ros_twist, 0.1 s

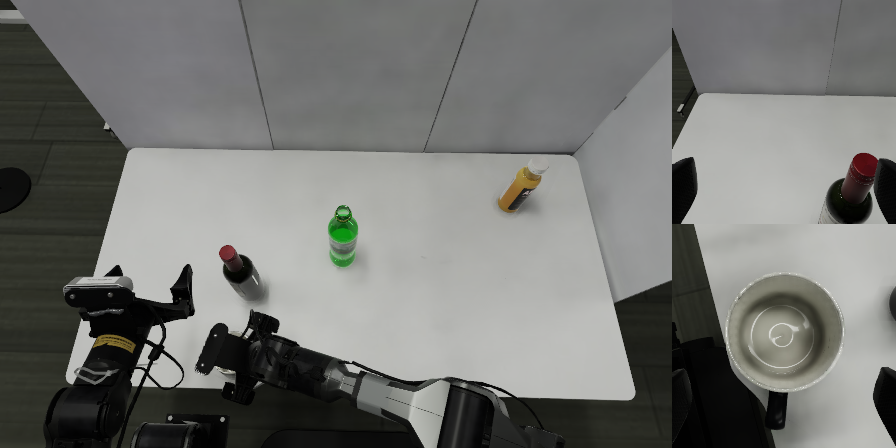R 148 206 131, 12 42 -90, 97 -25 1, 100. L 238 318 334, 89 6 -46, 6 -100 -2, 100. Camera 56 21 942, 42 3 -91, 4 -100 -1

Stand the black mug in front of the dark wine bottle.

right_twist: {linear: {x: 0.004, y: 0.006, z: -0.008}, angular: {x: 0.00, y: 0.00, z: 0.00}}
right_gripper: {position: 0.101}
left_twist: {linear: {x: 0.000, y: 0.000, z: 0.000}, angular: {x: 0.00, y: 0.00, z: 0.00}}
left_gripper: {position: 0.101}
